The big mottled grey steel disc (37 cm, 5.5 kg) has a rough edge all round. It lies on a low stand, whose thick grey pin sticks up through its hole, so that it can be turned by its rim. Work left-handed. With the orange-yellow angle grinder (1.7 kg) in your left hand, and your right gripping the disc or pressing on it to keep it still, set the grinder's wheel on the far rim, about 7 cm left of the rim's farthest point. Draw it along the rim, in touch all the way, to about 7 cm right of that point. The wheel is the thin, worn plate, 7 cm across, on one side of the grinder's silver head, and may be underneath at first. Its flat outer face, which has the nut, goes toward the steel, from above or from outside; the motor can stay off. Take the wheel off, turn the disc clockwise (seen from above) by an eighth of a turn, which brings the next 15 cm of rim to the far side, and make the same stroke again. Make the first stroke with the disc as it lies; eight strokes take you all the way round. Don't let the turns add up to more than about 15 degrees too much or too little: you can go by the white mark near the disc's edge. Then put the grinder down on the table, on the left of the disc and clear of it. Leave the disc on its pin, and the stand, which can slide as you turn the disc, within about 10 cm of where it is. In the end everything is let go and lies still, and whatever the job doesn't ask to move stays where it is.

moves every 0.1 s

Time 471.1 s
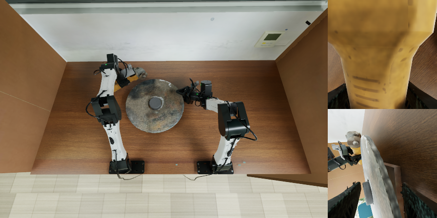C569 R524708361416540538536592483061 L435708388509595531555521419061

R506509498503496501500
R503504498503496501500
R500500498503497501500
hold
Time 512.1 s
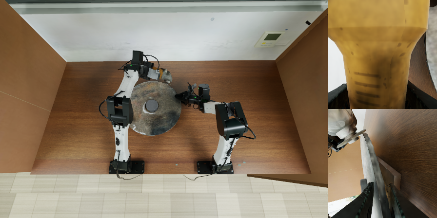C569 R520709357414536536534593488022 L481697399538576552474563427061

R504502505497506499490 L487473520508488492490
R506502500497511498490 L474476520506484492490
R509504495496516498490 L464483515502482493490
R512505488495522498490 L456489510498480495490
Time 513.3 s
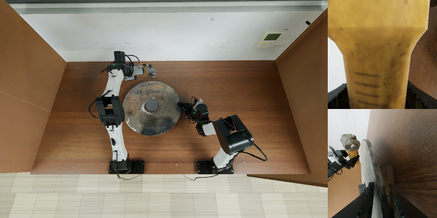C569 R524709343441537572531592478022 L451701399522583551516549414061

R505504474494529507490 L470500493495485497490
R502503469494530508490 L472502490494485496490
R499503468494529509490 L473505487492485496490
R495502468495526510490 L475504488493485497490
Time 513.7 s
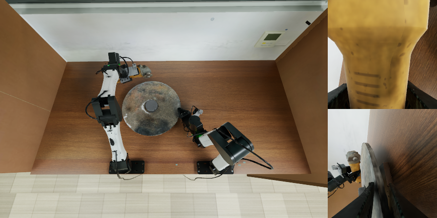C569 R524709333463537585525592471021 L442703395519587546530540413061

R493501469496523511490 L477505487493486497490
R489501472497519511490 L479506486492487497490
R486500473497515511490 L480507485492487497490
R482501478497506510490 L478509481490486496490
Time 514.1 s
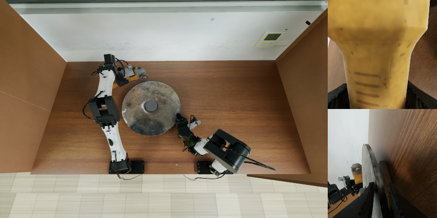C569 R522709325481536592516593467021 L436706389517591539542529414061

R478500481497498508490 L477510480490484496490
R480501487496494507540 L479509480490487497490
R482501490496493506540 L483509483492490498490
R477499493497484504531 L490506489495494499490
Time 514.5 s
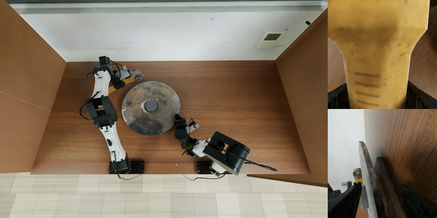C569 R520710321481539590509592462059 L429707384515594532553519417061

R476496497499477499500 L497504495498497500490
R479495502501471498500 L502504497
R485493508503469497500 L503504497
R489494511504466495500 L503504497
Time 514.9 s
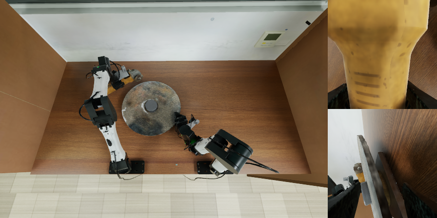C569 R519710325468540586509592461061 L428707383515594532554519418061

R488495510505464494500 L503504497
R487493512507462495500 L503504497
R484491515509461496500 L502504496
R483489519511461496500 L501504496
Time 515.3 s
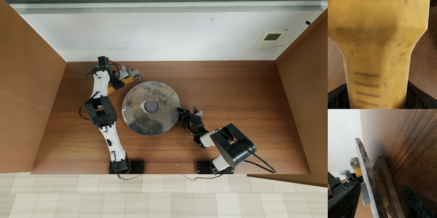C569 R523710333451541577516591462061 L428708384515594532555519419061

R482489520512461496500 L501504496
R483490520512462496500 L501503495
R484489521512463497500 L501501497
R484488521513464497500 L501500498
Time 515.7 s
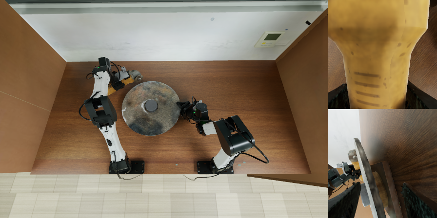C569 R523711343435543563525590465061 L428709383515594530555518419061

R484487521514465498500 L501498499
R485487512515471499500 L501497500
R486488509516474500500 L501497500
R487491508514476500500 L500496500
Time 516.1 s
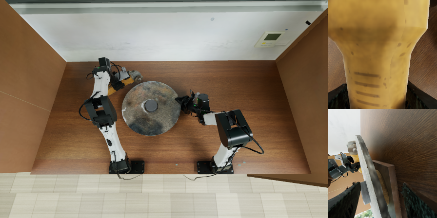C569 R521710349425541551531591472061 L428709382515594530555517418061

R489493512513478500500 L501496500
R491490508513481500500 L501497500
R492490506513483500500 L501497500
R493492506512485500500 L500497500
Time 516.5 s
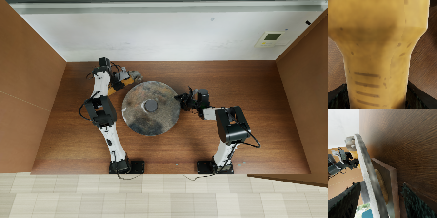C569 R520710352420542544533591474061 L428710382515594530555517418061

R494493508511486501500 L500496501
R494494508510487501500 L500495501
R495494508510487501500 L500496501
R495493508511488501500 L500496501
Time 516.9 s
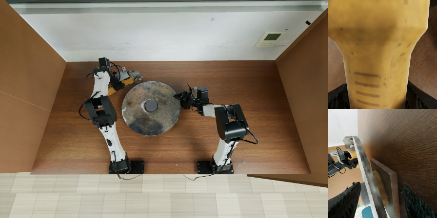C569 R520711355419543540534590474061 L428710382515594530555517418061

R495493506512488501500 L500496501
R495493503511489501500 L500496501
R496493501511490502500 L500496501
R496493501511490502500 L500496501
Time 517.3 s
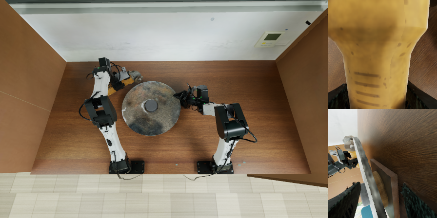C569 R520711356418543539535590475061 L428710382515594530555517418061

R496493501511490502500 L500496501
R496493501511490502500 L500496501
R496492500511491501500 L500496501
R496493499509493501500 L500496501
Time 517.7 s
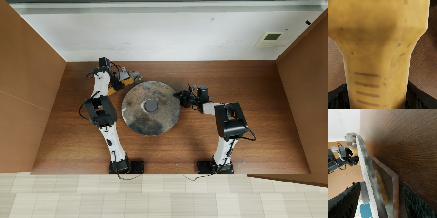C569 R519710356416539537534592481061 L428710382515594530555517418061

R497495499507495500500 L500496501
R499498499504497500500 L500496501
L500496501
L500497501
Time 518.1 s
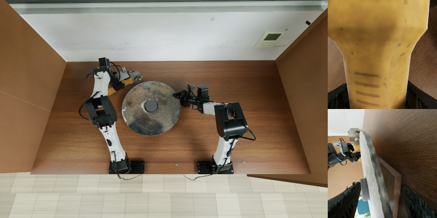C569 R519709356414537535535593487061 L428710382515594530555517418061

L500497501
L500497501
R501501501499501499460 L507496499501506496490
R501501501499501499460 L514495496501513493490
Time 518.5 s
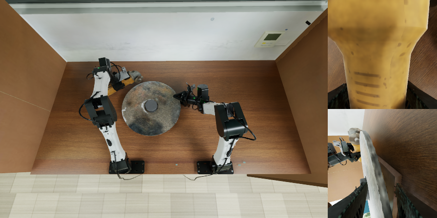C569 R519709356414537535535593487033 L429710382516594529554516417061

R500501501499501500460 L521496494501515492490
R500501501499501500476 L524496495501515492490
R500501501498502500477 L523496499502513493490
R500501501498502499477 L524496500502511493490
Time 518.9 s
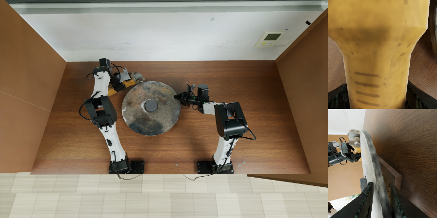C569 R519709356414536535535593489023 L432710380522594527547514413061

R500501501498502499477 L529494505505514494490
L535492510508518495490
L544488518512522497490
L552486524515525498490
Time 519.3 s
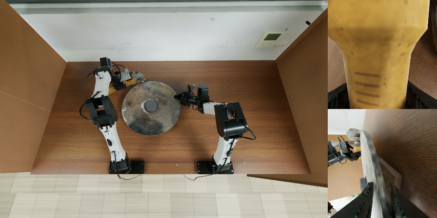C569 R519709356414536535535593489023 L434709384521593531539521411061

L559484525517528498490
L562482524517529499490
R501500502 L562482521516528498490
R502500502 L561482518515528499490
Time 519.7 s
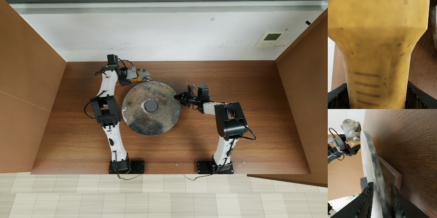C569 R519709355414536535534593489023 L443706392522588542520538410061

R501500502 L562482515515527499490
R501500502 L564482513514527498490
R501500502 L565483510513526498490
R501500502 L563484507511524498490
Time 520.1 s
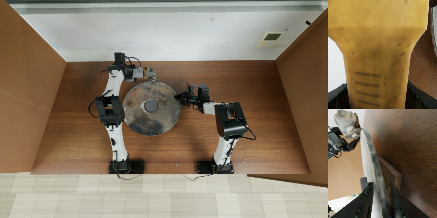C569 R519709355413536534534593488023 L454703397526583549503550413061

R501501502 L562486504510523497490
R501501502 L561487502509523497490
R501501502 L562488499509524497490
R501500503 L563488497508524497490
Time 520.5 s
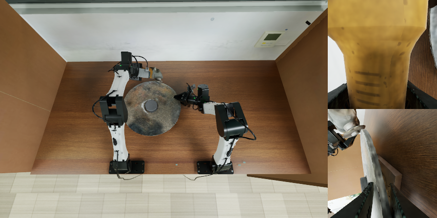C569 R519709355413536534534593488023 L464700399530580552489557418061

R501501503 L564489495508524497490
R501501503 L565490493508525497490
R501501503 L553488496507520497490
R501501503 L539485500507514498490
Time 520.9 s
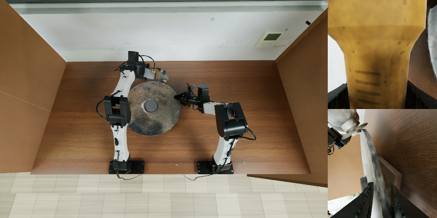C569 R519709355413536534534593488023 L475699399536577552477562425061

R501501503 L522479506506505494490
R501501503 L508473513507498490490
R504502502498507499490 L494472517506492489490
R506504501496511499490 L483471521506487489490
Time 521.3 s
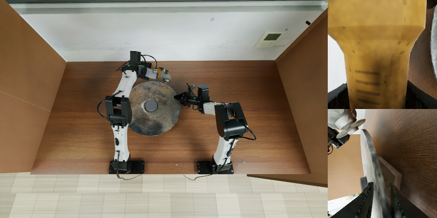C569 R519709355414536535534593489023 L478697400539575553479563426061

R509505494495517499490 L471477518503484491490
R511505488494521499490 L458481517501481492490
R512506482492524500490 L447485515499479493490
R512507476490525502490 L441489511498478494490
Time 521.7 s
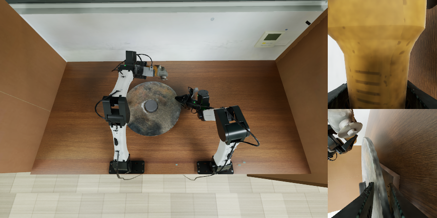C569 R521709353423536552535593488022 L470698401535576554493560420061

R510507480489520503490 L453488511499482496490
R509507479489520504490 L457489508499483496490
R509507478490522505490 L460492503497483495490
R509507477490520506490 L466491503498485494490
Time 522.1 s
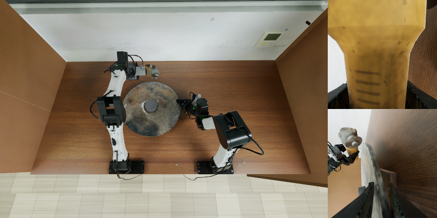C569 R523709348435537567534592482022 L456700400527580553508553416061

R507507471490521507490 L466494500497484494490
R506506467491523508490 L460497497495483494490
R505506472491518508490 L466496498496486495490
R502506471492518509490 L465497497496485496490
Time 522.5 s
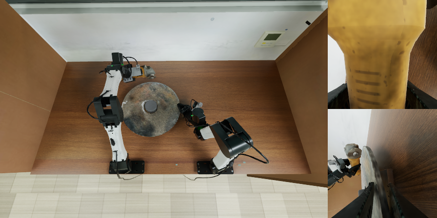C569 R524708341451537579530592476022 L448703396524584548520544413061

R500504468493519510490 L467496498497485497490
R497504463493520511490 L469498495495485496490
R493503461494519511490 L470501492494485495490
R489503464495515512490 L470501492494485495490
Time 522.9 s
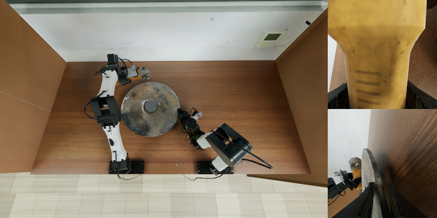C569 R524708332471536589522593470021 L441705392521588542532535412061

R485502466495512512490 L470501492494484496490
R480503469495504510490 L469504488492483496490
R474503471495496509490 L469505486492483495490
R476503480495492508490 L470505485492484496490
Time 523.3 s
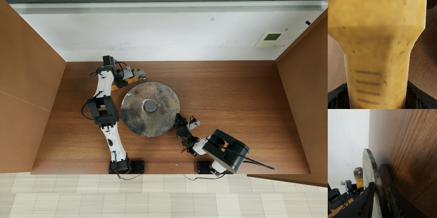C569 R522708325485535592515593467021 L434707386518592535545524414061

R478503485495489507490 L471506483491486496490
R473503486494480505540 L478505488494490497490
R466504485493473504540 L485502496498493498490
R469502491495467503531 L491499503501496499490
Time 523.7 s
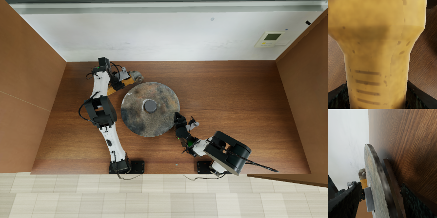C569 R519707324478535591508594465059 L429709382517594530553517417061

R477505497497463498500 L495499503501497499490
R484505503499461495500 L496500503
R484508501500458492500 L496500503
R482507501502456492500 L496500503
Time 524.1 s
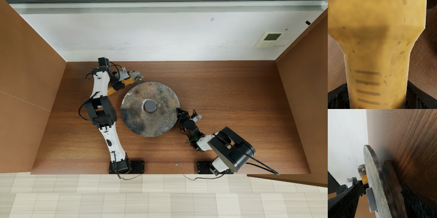C569 R522707331465537586510593464061 L429709382517594530554517417061

R480504504504455493500 L496500502
R478502507506454494500 L497500502
R478501507506454495500 L497500502
R478502506506454495500 L498500501
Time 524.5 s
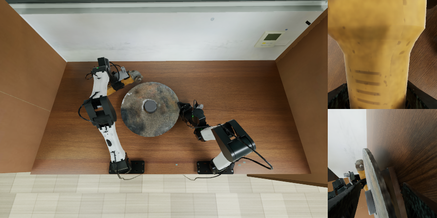C569 R524708342448539576519592466061 L428708382517594531555517418061

R477500505508454496500
R477498505509455497500
R478497504510457498500
R480496495510463500500
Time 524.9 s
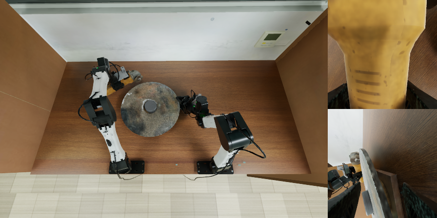C569 R523708351434541562529591470061 L428708382517593531555517418061

R481496493510466501500
R482499492509468501500
R484499495509470501500
R487498491509473502500
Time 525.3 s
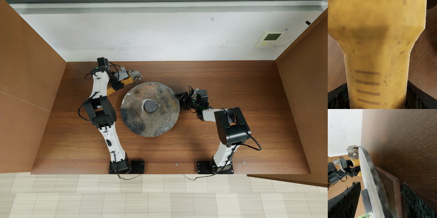C569 R521709355426542553533591474061 L428708382517593531555517418061

R488498489509476503500
R489499489508478503500
R490501490506479503500
R491500491506479503500
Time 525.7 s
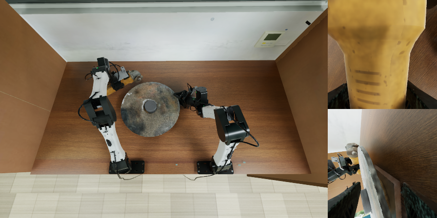C569 R520709357424543549535590475061 L428708382517593531555517418061

R492499492506479504500
R492499492507480504500
R492498489507481505500
R492498485507482505500
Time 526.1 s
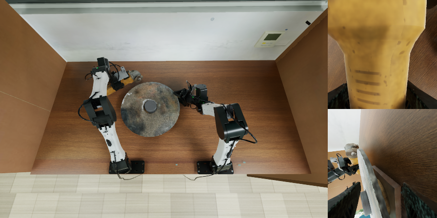C569 R520709360423544546536590476061 L428708382517593531555517418061

R492499483507482505500
R492499483507482505500
R493499484506483505500
R493498484507483504500
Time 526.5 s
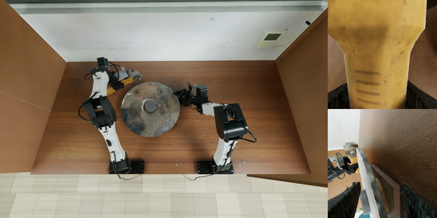C569 R520710359422543545536590476061 L428708382517593531555517418061

R492496485507484504500
R491493485506485504500
R490493486505487505500
R492493489504489504500
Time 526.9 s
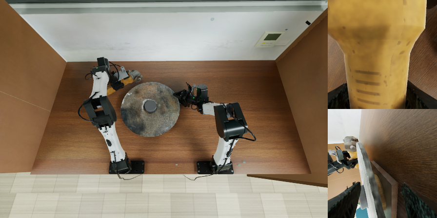C569 R519710357418541541537591483061 L428708382517593531555517418061

R493495490502491504500
R495495493501494503500
R497497495500496502500
R498498497
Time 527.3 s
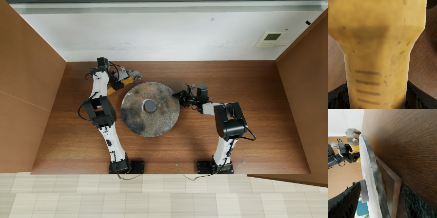C569 R518709356415538536536593487061 L428708382517593531555517418061

hold
hold
hold
hold
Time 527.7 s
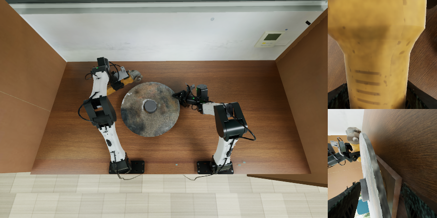C569 R518709355414538535535593487061 L428708382517593531555517418061

R500500501499501500460 L505501495499507497490
R500500501500501500460 L511501489498513494490
R500500501500501500460 L518502487497515492490
R501501501499501500477 L522505487497515492490
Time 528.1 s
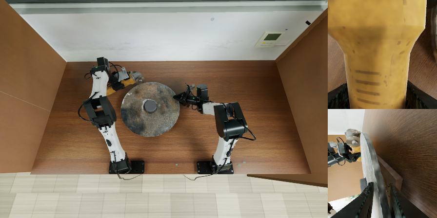C569 R518709355414537535535593488023 L431707380524593528547514413061

R501501501499502500478 L521506491498512493490
R501501501499502500478 L522506494499510494490
R501501500499501500478 L525505499502512495490
L530503504504514495490
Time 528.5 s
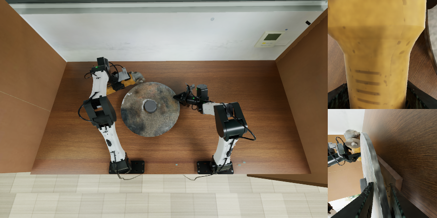C569 R518709355414537535535593488023 L432707381525592529542516411061

L538500510508518497490
L546498515510521498490
L551496517512523499490
L553495516512524499490
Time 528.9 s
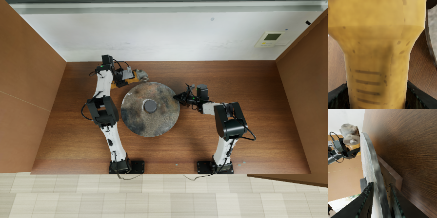C569 R518709355414537535535593488022 L439704388526589537527530409061

L553495514512524499490
L552495512512525500490
L552495510512524500490
L552495509511523500490
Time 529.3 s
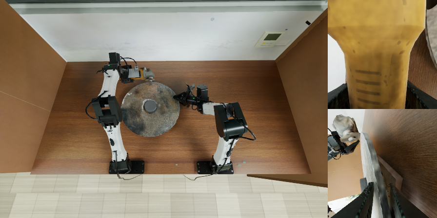C569 R518709355414537535535593488022 L450701394530584545507545411061

L552496505509521500490
L550497503508519499490
L549498501507518499490
L549499499506517499490
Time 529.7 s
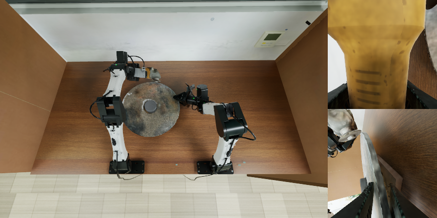C569 R518709355414537535535593488022 L461699397535580548492554416061

L549500497505517498490
L548500496505517498490
L548501494505518498490
L547501493505518498490
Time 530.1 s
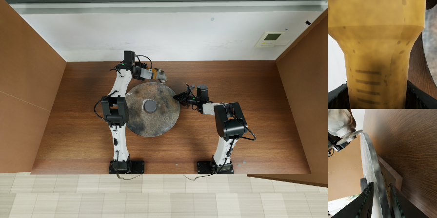C569 R518709355414537535535593488022 L473698397541578548478559422061

L536499497505513500490
L524497501505508501490
L509491507505500497490
L497484514505493494490
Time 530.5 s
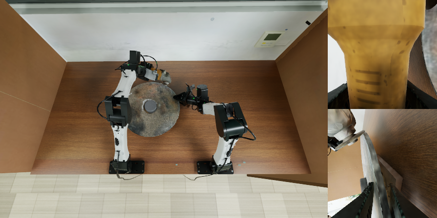C569 R518709355414537535535593488022 L480696397544575549472563428061

L486482518504488492490
L476483517502484491490
R500500501499501500540 L465488515499482492490
R500500501499501500540 L456492514498480493490
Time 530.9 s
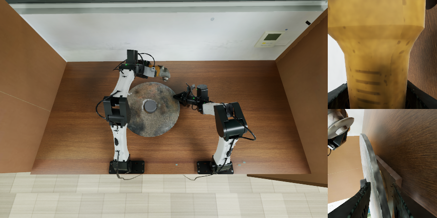C569 R518709356415538537534593484045 L475694401543573554483565426061

R501499500502499500540 L450497508495479495490
R500496496506494500518 L448501505493478495490
R500495496507493500512 L463500502495483496490
R508494498507493500500 L465500500495484496490
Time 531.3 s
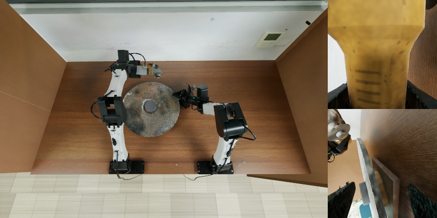C569 R519711356416540538535592479077 L461696402534576556499559420061

R515491500508494500500 L465502498494484495490
R516488502509493501500 L470503496493486495490
R518482502510495501500 L466506492492484495490
R521476502510496501500 L460507491491482496490
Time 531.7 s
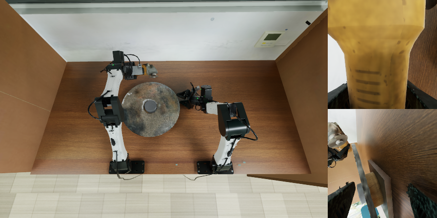C569 R526713356419543539535590474077 L453699399530580552511552415061

R519474503511496501500 L464506493493484496490
R516471500513496502500 L466507490491484496490
R513471495513495502500 L469508489492484496490
R507477492511494501500 L472509486490484496490
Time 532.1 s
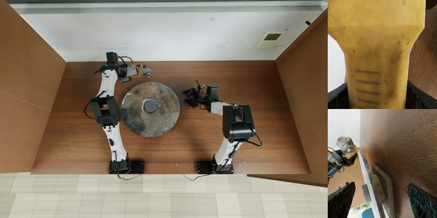C569 R533708358421542544534591474077 L443701395524584548524543413061

R501482492510493501500 L473510486490485496490
R497488492509492501500 L474512483489485496490
R496491492508492501500 L474511484490485496490
R496490492508492501500 L474511485491484496490
